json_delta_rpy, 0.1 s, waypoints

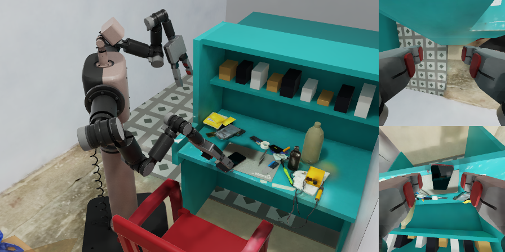R 533 -116 69, 48 38 -79, -62 78 0, 106. L 418 431 268, 28 2 -96, -62 -76 -19, 106. Camera 173 -1554 1294, 11 82 -56, 99 -14 0

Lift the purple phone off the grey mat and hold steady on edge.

{"right": {"position": {"x": 0.2, "y": -0.6, "z": -0.5}, "rotation": {"roll": -0.4, "pitch": 0.2, "yaw": 0.4}}, "left": {"position": {"x": -1.0, "y": 2.0, "z": -1.0}}}
